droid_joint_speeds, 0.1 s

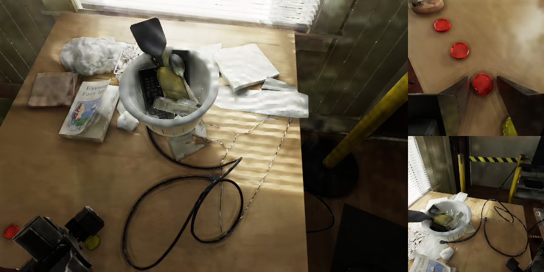R joints 55 113 50 11 0 -1, 248 360 15, 35 51 -79, 83 -56 1, 41. Camera 152 2 765, 49 6 -87, 12 -99 0

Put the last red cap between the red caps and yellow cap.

[0.00, -0.13, 0.04, -0.17, 0.00, 0.00, 0.51]
